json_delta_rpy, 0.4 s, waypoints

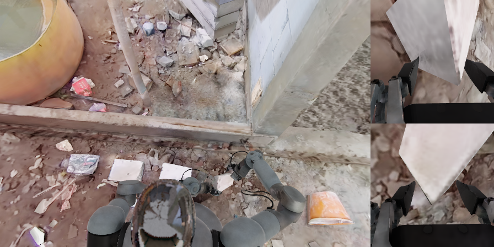R 373 -326 76, -11 28 -95, 57 81 17, 65. L 268 -243 65, 7 -60 -79, -48 -72 51, 67. Camera 44 -38 1574, 41 3 -91, 8 -100 1

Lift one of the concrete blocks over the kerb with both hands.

{"right": {"position": {"x": -7.4, "y": 7.4, "z": -1.4}, "rotation": {"roll": 0.5, "pitch": 0.6, "yaw": 0.4}, "grip": 0.45}, "left": {"position": {"x": 8.5, "y": -7.5, "z": 6.1}, "rotation": {"roll": -0.4, "pitch": -0.6, "yaw": 0.2}, "grip": 0.63}}
